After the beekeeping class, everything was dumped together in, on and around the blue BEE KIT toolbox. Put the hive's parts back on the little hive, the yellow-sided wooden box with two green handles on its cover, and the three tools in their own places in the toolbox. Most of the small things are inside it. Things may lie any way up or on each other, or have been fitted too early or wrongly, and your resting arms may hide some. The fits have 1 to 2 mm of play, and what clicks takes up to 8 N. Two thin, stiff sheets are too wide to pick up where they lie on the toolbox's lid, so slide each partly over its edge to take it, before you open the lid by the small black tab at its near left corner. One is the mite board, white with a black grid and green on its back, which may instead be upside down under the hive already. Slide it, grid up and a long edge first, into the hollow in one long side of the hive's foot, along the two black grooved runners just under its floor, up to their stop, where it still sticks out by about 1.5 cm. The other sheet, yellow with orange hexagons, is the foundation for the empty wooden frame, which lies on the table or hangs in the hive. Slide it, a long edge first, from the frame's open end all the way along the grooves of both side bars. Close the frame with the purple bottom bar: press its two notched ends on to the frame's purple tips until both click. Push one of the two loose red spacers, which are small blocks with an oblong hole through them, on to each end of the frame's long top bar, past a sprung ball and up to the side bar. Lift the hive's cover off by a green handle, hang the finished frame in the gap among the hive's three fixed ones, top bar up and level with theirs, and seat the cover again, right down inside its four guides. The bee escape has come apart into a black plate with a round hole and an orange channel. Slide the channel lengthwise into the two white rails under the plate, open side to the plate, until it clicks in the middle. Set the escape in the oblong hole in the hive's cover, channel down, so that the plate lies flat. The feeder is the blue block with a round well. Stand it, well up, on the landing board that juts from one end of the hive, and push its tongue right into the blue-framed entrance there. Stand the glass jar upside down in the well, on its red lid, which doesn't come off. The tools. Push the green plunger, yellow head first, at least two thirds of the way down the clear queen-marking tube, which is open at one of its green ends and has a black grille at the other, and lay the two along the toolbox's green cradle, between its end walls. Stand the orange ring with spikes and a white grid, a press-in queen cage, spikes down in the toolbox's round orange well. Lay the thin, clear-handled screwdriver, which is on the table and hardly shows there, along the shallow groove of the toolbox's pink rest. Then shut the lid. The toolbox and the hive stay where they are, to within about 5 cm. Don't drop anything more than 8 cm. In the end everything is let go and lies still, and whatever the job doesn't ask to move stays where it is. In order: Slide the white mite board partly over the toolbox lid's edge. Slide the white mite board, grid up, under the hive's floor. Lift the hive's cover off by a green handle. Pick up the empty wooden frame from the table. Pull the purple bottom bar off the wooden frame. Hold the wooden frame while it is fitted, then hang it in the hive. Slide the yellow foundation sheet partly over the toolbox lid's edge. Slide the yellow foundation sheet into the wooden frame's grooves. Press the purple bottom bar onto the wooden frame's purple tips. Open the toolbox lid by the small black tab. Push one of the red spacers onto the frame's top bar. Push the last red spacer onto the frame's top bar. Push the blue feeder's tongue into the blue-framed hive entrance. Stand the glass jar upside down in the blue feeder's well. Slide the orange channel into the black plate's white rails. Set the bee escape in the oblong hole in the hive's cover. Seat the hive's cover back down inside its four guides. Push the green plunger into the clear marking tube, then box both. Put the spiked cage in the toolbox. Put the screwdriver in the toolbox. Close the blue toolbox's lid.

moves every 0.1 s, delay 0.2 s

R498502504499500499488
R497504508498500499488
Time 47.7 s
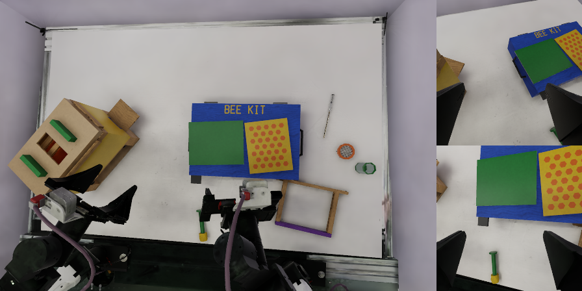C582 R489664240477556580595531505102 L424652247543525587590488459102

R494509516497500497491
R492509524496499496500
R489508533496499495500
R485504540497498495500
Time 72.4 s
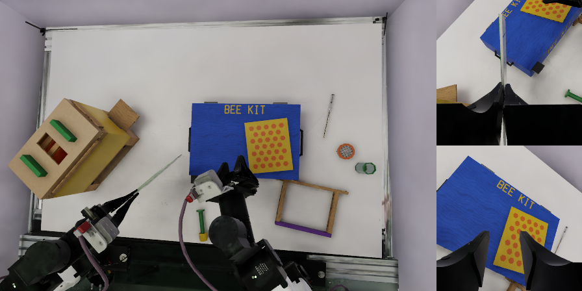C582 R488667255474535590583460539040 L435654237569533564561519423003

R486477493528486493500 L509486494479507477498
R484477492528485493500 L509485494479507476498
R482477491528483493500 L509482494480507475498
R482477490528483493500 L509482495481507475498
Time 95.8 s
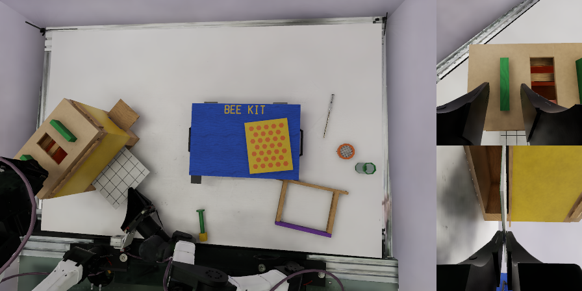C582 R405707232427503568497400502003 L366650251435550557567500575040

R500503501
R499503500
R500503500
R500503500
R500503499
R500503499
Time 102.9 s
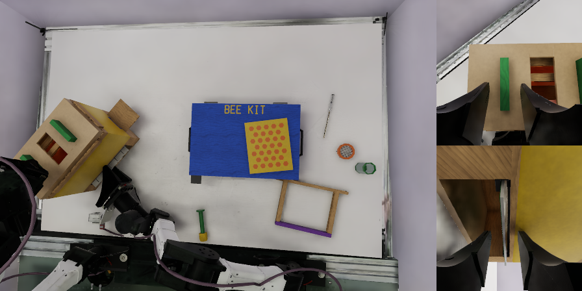C582 R386707248425502567498400501035 L366650251435550557567500575040

R506494496
R504489498
R504488498
R504488499
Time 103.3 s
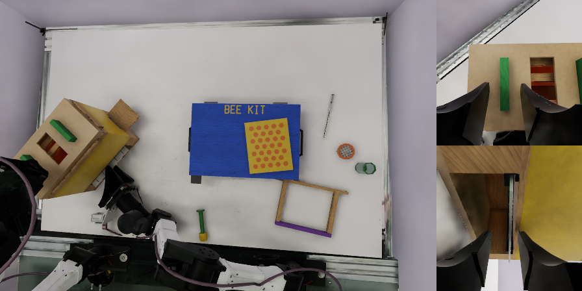C582 R387709248425503567497400501035 L366650251435550557567500575040

R504488498
R504488499
R503487500
R501486500
R500489500
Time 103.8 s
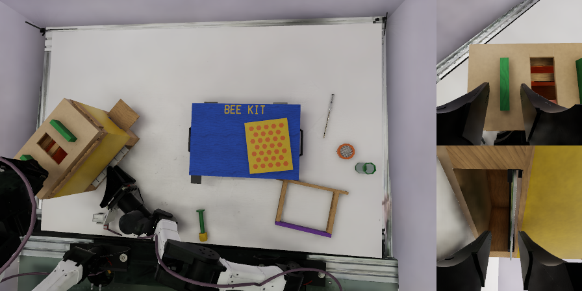C582 R388710248426503567497400501035 L366650251435550557567500575040

R500496500
R500503500
R500505499
R500505499
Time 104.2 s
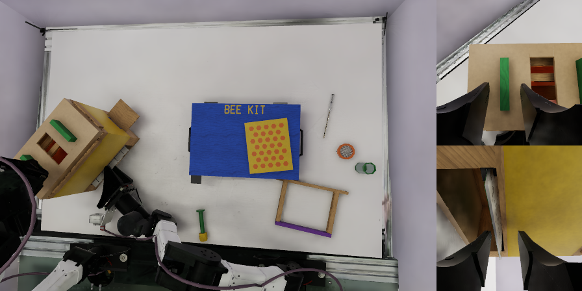C582 R388705248426500567501400500035 L366650251435550557567500575040

R500505499
R499505499
R499505499
R499505499
R500505500
R499504499
R502505497
R504504495
R509505492
R510501489
R508494489
R506485490501500504500
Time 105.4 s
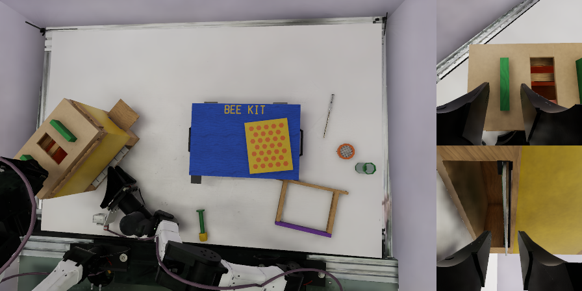C582 R390709247426504568497400502035 L366650251435550557567500575040

R505478491501500506500
R506478492501500506500
R506481492501500505500
R505484492501500505500
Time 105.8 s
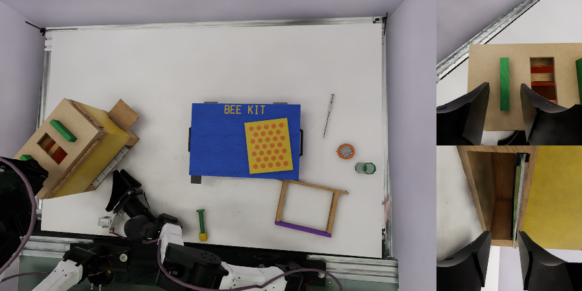C582 R393711244426506567495400502035 L366650251435550557567500575040

R505485492501500505500
R503485494501500505500
R501484496501500505500
R499483498501500505500
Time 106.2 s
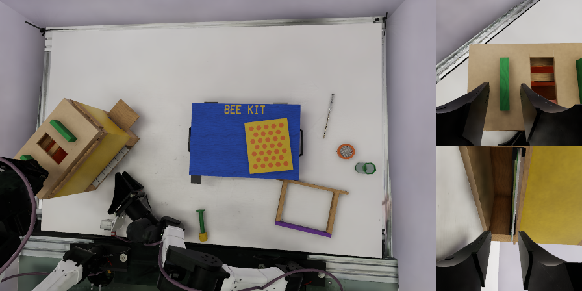C582 R395711243426505568495400502035 L366650251435550557567500575040

R499483498501500505500
R499483498501500505500
R499483498501499505500
R499485498501499504500
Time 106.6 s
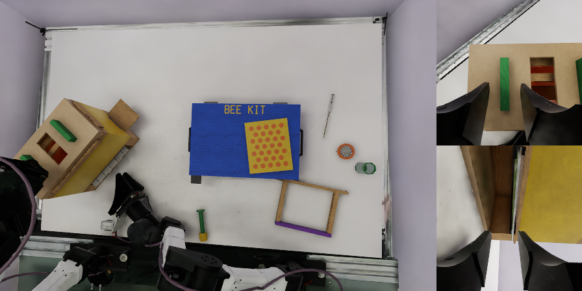C582 R395710242427505568495400502035 L366650251435550557567500575040

R499490498501499503500
R499497499
R499503499
R499505499
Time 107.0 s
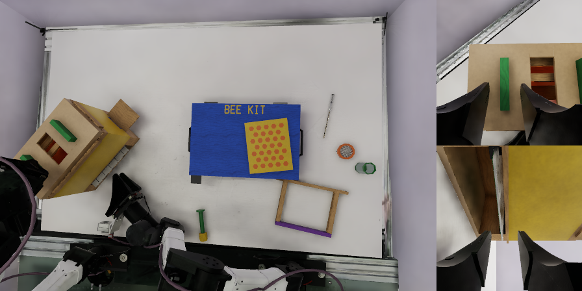C582 R395705242426501568500400501035 L366650251435550557567500575040

R499505499
R499505500
R499505500
R500505500
R500505500
R500505500
R500505500
R500505500 L499504501
R500505500 L498508501
R500505500 L498512502
R500504500 L498511503
R500504500 L498507504503500499500
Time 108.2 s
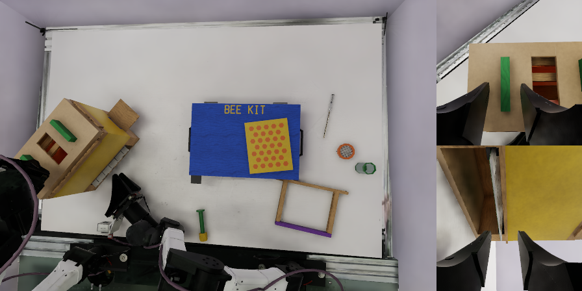C582 R395705242426500568500400500035 L365652251435551556566502575040

R500504500 L498505504504500498500
R500504500 L499504505504500498500
R500504500 L500505505503501498500
R500504500 L501505505503501498500
